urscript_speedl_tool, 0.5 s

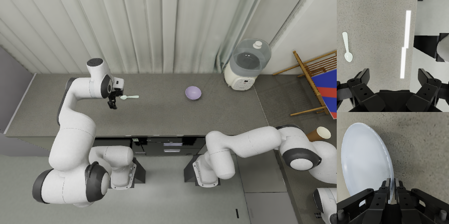R 955 1062 -105, 59 81 1, -81 59 -5, 7. L -309 820 508, 0 100 0, 4 0 -100, 85. Camera 1137, 2 88 47, 100 -2 0

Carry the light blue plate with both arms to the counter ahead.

speedl(in_tool([0.000, 0.000, -0.001, 0.00, 0.00, 0.00]), a=5) # right
rq_move(255) # right
speedl(in_tool([0.000, 0.000, 0.000, 0.00, 0.00, 0.00]), a=5) # left
rq_move(0) # left
